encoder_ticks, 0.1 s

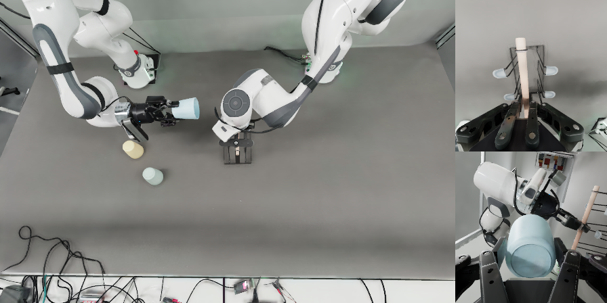R joints 37 4 -25 -143 105 92 -68, 420 -159 325, 1 100 9, 18 9 -98, 63. L joints -27 32 -22 -89 0 107 -45, 415 44 174, -29 2 -96, -2 -100 -2, 14. Camera 802 33 940, -34 -4 -94, 0 100 -4
2471,2095,1766,417,3247,3093,1279,63,1742,2413,1798,1038,2053,3265,1537,14

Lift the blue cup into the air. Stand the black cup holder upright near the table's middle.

2471,2095,1766,417,3247,3093,1279,23,1742,2421,1799,1037,2055,3285,1541,34
